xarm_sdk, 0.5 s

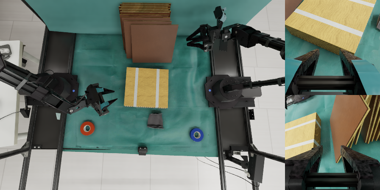R 225 -232 171, -5 93 -36, 93 -9 -36, 32. L -47 146 114, 34 -79 -50, -92 -39 -2, 37. Camera -162 16 794, 17 -2 -98, 0 -100 2
right.set_servo_cartesian([225.3, -231.6, 171.0, -135.0, -59.4, 43.5])
right.set_gripper_position(444)
left.set_servo_cartesian([-46.9, 145.5, 114.0, -178.3, -59.7, -68.5])
left.set_gripper_position(502)

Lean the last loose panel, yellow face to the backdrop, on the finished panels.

right.set_servo_cartesian([190.9, -226.6, 186.7, -137.8, -61.3, 47.4])
right.set_gripper_position(465)
left.set_servo_cartesian([-47.0, 145.6, 113.9, -178.3, -59.7, -68.6])
left.set_gripper_position(516)
